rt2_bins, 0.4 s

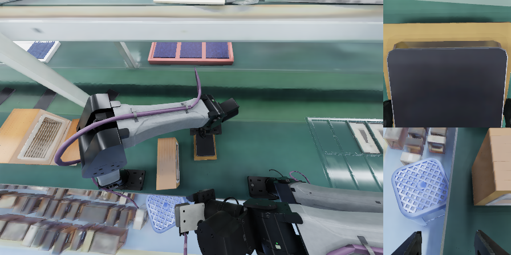R -63 17 136, -9 65 -75, 99 13 0, 40. L 235 -34 67, 15 -1 -99, 6 -100 2, 84. Camera 57 9 568, 35 4 -94, 5 -100 -2

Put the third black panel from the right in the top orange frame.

0 128 128 128 128 128 128 141 128 128 128 128 128 128 132
